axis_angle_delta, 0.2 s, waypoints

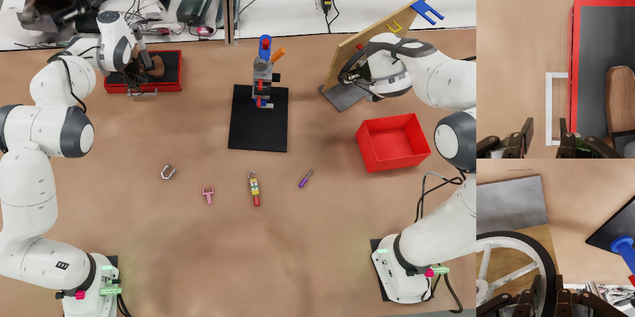R 638 -414 180, 49 43 -76, -47 86 18, 22. L 699 376 95, 0 0 -100, 100 -2 0, 34. Camera -164 24 1267, 41 -2 -91, -6 -100 -1

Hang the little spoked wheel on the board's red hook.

right position: 0.0 0.1 -0.7; rotation: -0.01 -0.97 -0.24 0.3; gripper: 0.0
left rotation: -0.77 0.46 0.45 0.1; gripper: 3.4
